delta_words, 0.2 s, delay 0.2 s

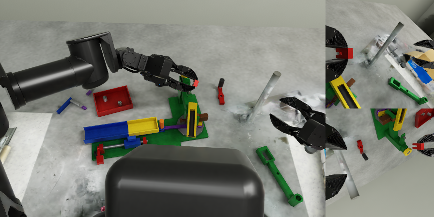R 346 623 447, -38 40 83, 45 -71 54, 45. L 90 615 548, 81 57 13, -31 61 -73, 20. Camera 833, 0 81 59, 100 0 0

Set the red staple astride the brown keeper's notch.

R right 0 tipaway 0 open 1 L left 20 down 48 near 22 tipnear 24 ccw 17 tipright 8 close 12
